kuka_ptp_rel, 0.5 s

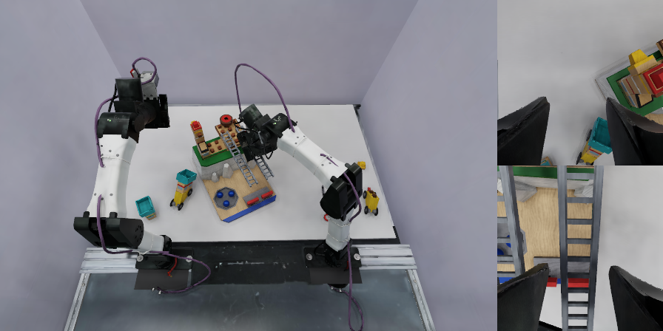R joints 41 110 109 -63 7 13, 331 -29 190, 42 20 -88, 44 -90 1, 55. L joints 0 84 101 -52 0 0, 382 296 329, 80 -2 -60, -2 -100 0, 56. Camera -173 14 950, 51 -2 -86, -1 -100 1

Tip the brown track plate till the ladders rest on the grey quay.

R: PTP_REL {A1 -0.04, A2 -0.18, A3 -0.43, A4 0.34, A5 -0.26, A6 0.13}
R: GRIP(17.1)
L: GRIP(55.5)
